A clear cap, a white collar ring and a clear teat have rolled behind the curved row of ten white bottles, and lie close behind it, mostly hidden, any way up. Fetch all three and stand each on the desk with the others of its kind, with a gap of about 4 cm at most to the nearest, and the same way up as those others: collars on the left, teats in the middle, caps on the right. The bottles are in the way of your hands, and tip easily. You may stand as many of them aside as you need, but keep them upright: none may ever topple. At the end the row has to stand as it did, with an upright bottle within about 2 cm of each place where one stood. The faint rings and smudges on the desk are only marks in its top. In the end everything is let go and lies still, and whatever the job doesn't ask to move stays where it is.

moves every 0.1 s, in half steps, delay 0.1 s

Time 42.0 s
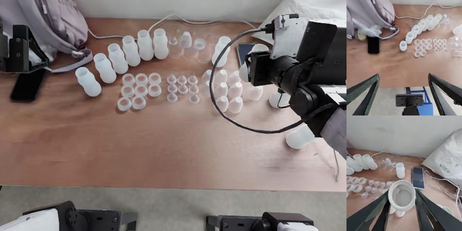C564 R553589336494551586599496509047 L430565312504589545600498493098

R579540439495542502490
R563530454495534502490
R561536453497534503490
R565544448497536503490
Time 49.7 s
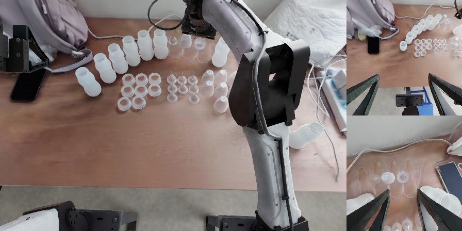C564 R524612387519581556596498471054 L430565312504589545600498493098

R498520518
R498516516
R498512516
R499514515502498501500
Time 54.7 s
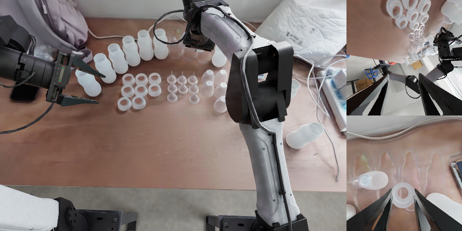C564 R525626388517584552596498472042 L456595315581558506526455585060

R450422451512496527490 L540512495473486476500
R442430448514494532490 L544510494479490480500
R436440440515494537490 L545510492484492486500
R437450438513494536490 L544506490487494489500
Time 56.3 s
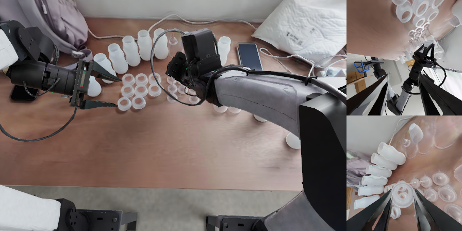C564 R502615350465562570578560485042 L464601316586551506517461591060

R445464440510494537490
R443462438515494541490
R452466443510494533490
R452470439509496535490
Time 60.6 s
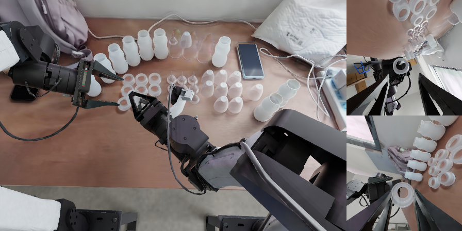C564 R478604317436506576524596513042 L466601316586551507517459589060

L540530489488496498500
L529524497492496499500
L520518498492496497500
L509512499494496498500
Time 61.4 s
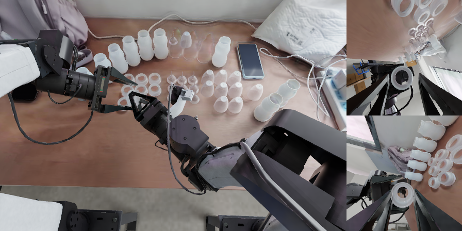C564 R478604317436505576524596513042 L473606316586551508517459590060

L500508494
L500508494496500499467
L500508494496500499467
L499506496496500499484
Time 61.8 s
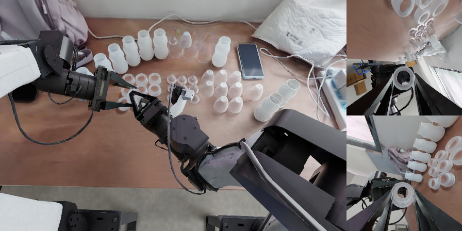C564 R478603318437505577524596513042 L473606316586551508517459590038

L499506496496500499489
L499506496496500499489
L499506496496500499489
L499506496
L501504496
L501504498
L501504498
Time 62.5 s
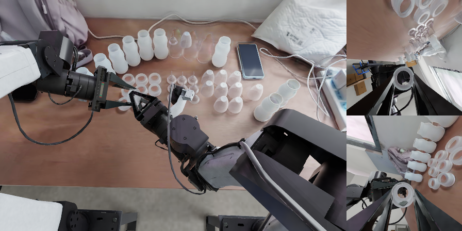C564 R478603318436505577524596513042 L473606316586551508516459590038

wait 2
R500500500500500500517
R500500500500500500517
R500500500500500500513
L501496504
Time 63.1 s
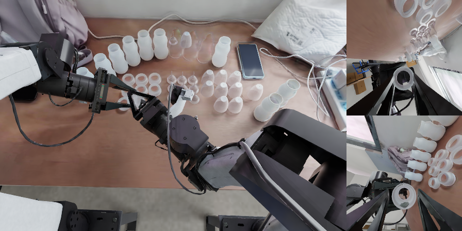C564 R478603318436505576524596513058 L473607315586550507516460590038

L501496504
L501496504
L501496504
L501496504
L501496504
L501496504
R520500479 L501496504
R541500457 L499496504
R538500458 L499496504
R546490461504498495500 L499498504
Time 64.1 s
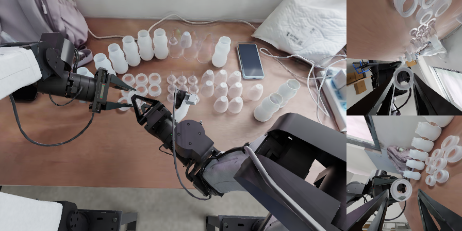C564 R482605313435507576525596513058 L473607316586550507516460590038

R556492462503496491500
R553472489512490485500 L497504501509506510490
R541454523519486481500 L497508501519510519490
R519458524520486486500 L497508501519510519490
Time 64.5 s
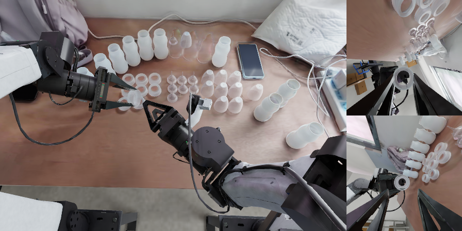C564 R490602312435510576530594514058 L474607316585552506519458589038

R506462536520482479500 L491516497519510524490
R506472555519484471500 L487520493524512528490
R513470560519486471500 L486520491524512528490
R513472560519486471500 L486518491525514530490
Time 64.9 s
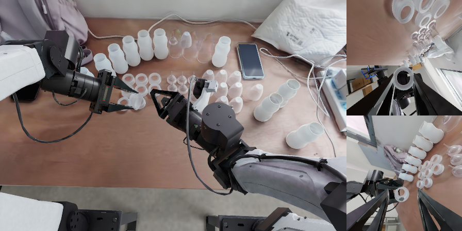C564 R493601321434517573542589518058 L473609315580560505529454584038

R516486563516486467500 L484520490525514530490
R517492567514488467500 L484522490525514530490
R519498572513488464500 L482522490527514531490
R522502576512486460500 L481522489529514531490
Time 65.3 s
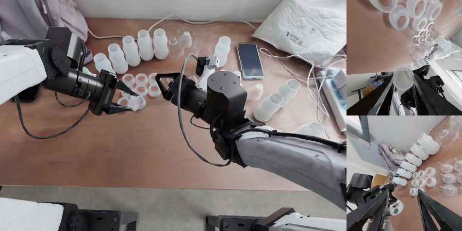C564 R496601332435527571556580520058 L472611315572569507541449575038

R522496571513488464500 L482520490525512530490
R520490575515488463500 L481520489525514530490
R523494578514488460500 L480522491527514533490
R525496574515488463500 L479520493525512530490
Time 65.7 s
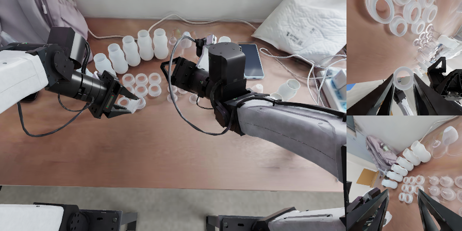C564 R499602343439540568570568523058 L471613315564576511554446565038

R530496576515490463500 L479520493525512530490
R534500578511494462500 L479520493527512531490
R536502578511496463500 L479520493525512530490
R539502583510496459500 L479520493527514531490
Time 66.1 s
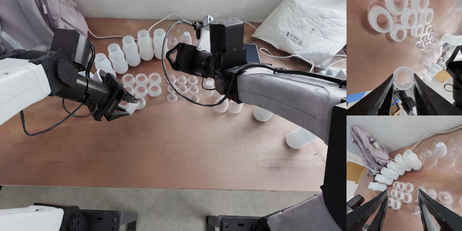C564 R503603353443548566579556527058 L471615315557581515563445555038

R541504589510494455500 L477522494529514533490
R538502579509494461500 L477518494525512530490
R540502580510494459500 L476518496527512531490
R543504583507494456500 L475518498530512534490
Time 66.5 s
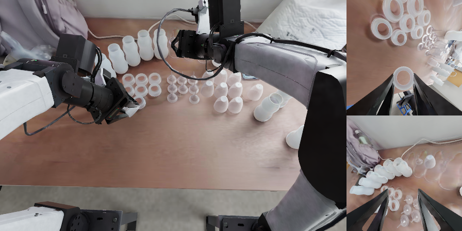C564 R507604366453560564588538529058 L470617315547585523575448541038

R539504575508494460500 L477518494525510530490
R542504578508492458500 L474518495527510533490
R546506582507492456500 L473518497529512533490
R541504576507494462500 L476516496525510530490
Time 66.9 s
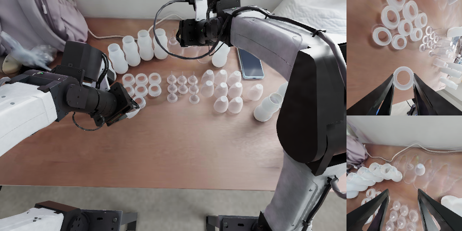C564 R510605378462568562592520534058 L470619314539587531584453527038

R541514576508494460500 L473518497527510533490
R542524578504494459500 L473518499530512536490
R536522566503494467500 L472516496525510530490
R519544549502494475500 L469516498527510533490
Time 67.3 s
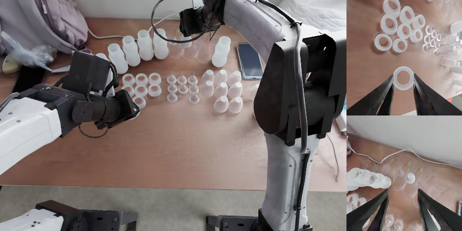C564 R512607389472574561592504538058 L469621314531587539591461515038

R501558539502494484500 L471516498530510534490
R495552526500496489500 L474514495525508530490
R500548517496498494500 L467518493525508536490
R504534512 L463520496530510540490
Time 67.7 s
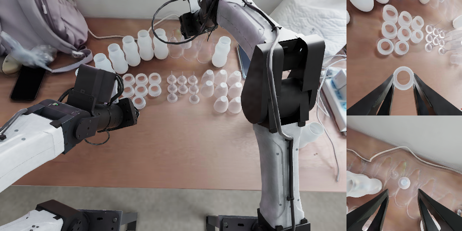C564 R513616393475576560592499539058 L468623314524585547596471503038

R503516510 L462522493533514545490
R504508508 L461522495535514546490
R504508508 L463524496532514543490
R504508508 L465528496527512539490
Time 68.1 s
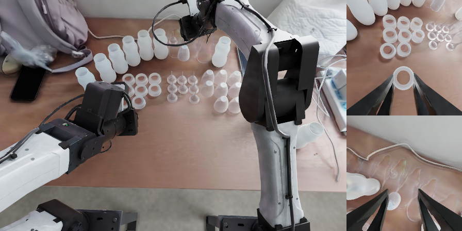C564 R513617393475576560592499539058 L467626314516579559599488489038

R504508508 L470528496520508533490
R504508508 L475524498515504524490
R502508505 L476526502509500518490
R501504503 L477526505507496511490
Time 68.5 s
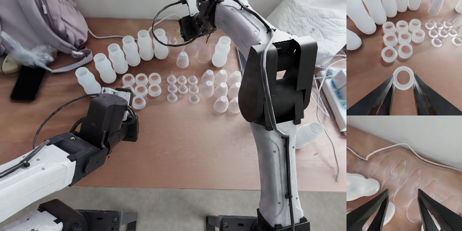C564 R512618394475576560592498540058 L467629315513574566598499482038

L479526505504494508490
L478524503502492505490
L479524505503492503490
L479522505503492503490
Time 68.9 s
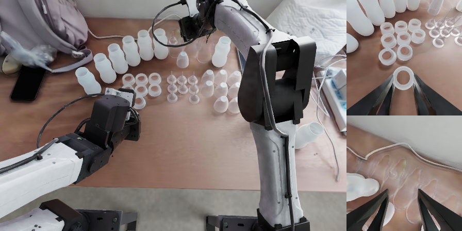C564 R512618394475576560592498540058 L468631317514572568598499481038

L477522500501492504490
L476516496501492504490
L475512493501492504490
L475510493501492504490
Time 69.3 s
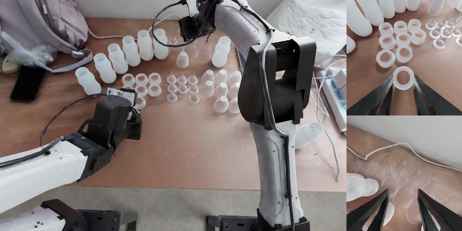C564 R512618394475576560592498540058 L468632317514572568598499482038

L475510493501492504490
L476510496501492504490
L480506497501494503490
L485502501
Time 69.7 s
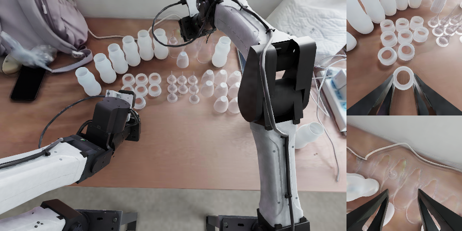C564 R512618394475576560592498540058 L466633317512572568599500483038

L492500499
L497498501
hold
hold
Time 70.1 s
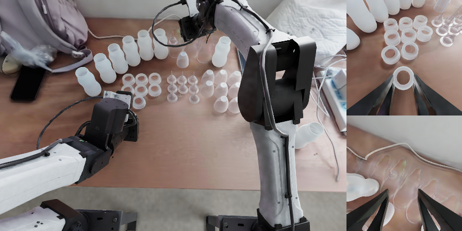C564 R512618394475576560592498540058 L465634317510572568599500485038

hold
R500470500 L499510497497500501490
R498440499504502501500 L496524494495498502490
R497444501 L496524492
R492470470494504498500 L496518494495498502490
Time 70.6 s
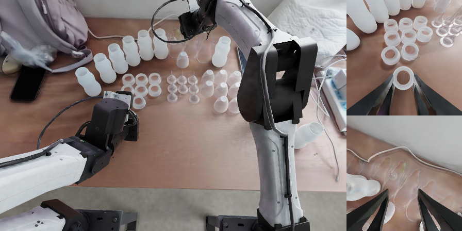C564 R512613395475575561592497540058 L465635316510573568599501485038

R488490437482504496500 L500506500500500500490
R486492431480506495500 L504504501
R482478419482506496500 L502504501500500500516
R484464414483510494500 L501504498498500499516
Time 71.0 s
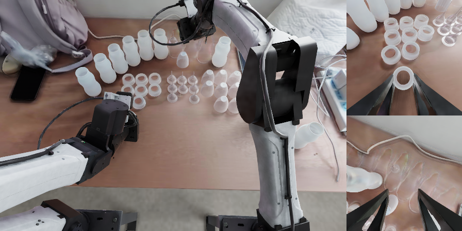C564 R511618387479582553592498539058 L465635317510572569599501485042

R490460401479512493500 L501502498498500499511
R493460430489510496500 L501504498
R494468432489510496500 L503504499
R498480421483512494500 L501504498
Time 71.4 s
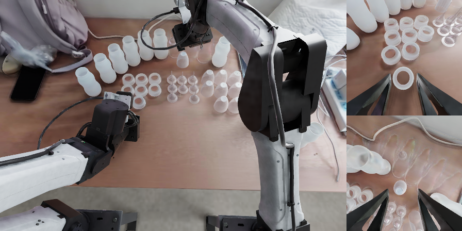C564 R509616377484587546593498537058 L465635317510571569599501485052

R498502434483510494500 L508474503505500498500
R495514460491508497500 L513444507510500495500
R498522476492506499500 L517424512515500493500
R505506487497506501500 L510408514514498490500
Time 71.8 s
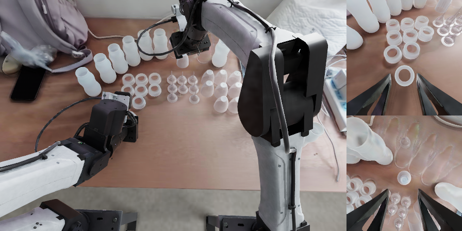C564 R508620370488591539594498534058 L464631316509570570599501486052

R506494494 L503400510510498489500
R507494492 L503416510508498488500
R506494489 L493414514507496487500
R503494491 L475420510499496491500
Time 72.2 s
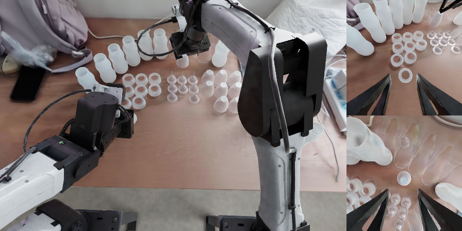C564 R508619371488591540594498534058 L462620315509570571599500488052

R503494491 L473414512499496491500
R503494491 L472408513501498492500
R503494491 L465414509496498492500
R503492492 L461416508496498494500
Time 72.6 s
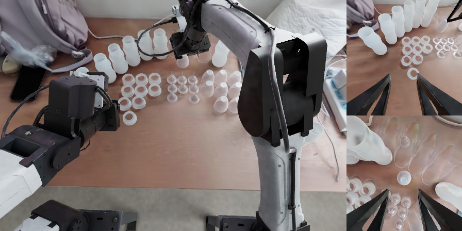C564 R508620370488591539594498533058 L452610315503574567600500496052

R502492494 L459416509494498494500
R501492496 L455418508491496495500
R501492496 L461426510493498495500
R501492496 L462430512493498495500
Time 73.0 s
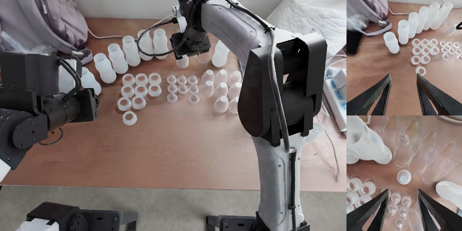C564 R508620370488592538595499532058 L442600315498579562600500503052

R501492496 L461434508492498497500
R499492496 L463432508495498496500
R501492498 L477442511499500497500
R501494496 L481454506497502497500
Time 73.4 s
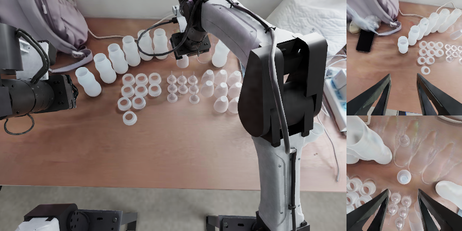C564 R508619370488591539595499532058 L434591314494582557600500509052

L484464498492500497500
L484464498493500495500
L487466502497500497500
L490470503497500497500
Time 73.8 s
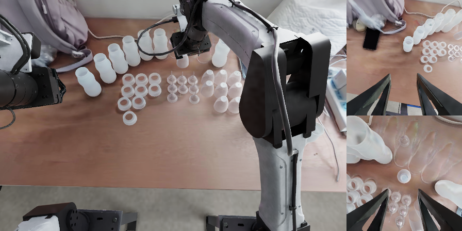C564 R508619369488591539595499532058 L429588313493585552599501512052

L495474502
L495474502499500496500
L496474501498500495500
L495474502497500497500
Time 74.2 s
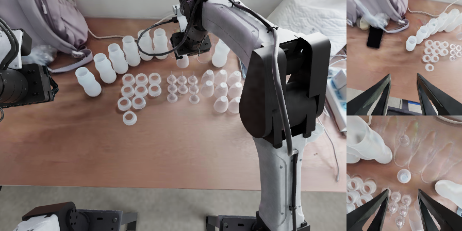C564 R508619369488592539595499532058 L427586312491587549599502513052

L498478506
L502482507
L504484506
L506486506
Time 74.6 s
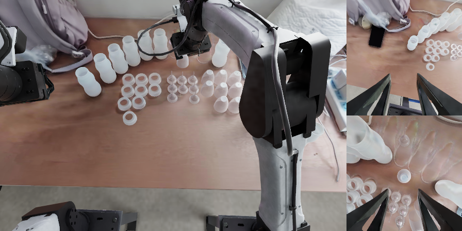C564 R508619369488592539595499532058 L426585311491587548599503514052

L506486506
L504490506
L503494503
L504498501
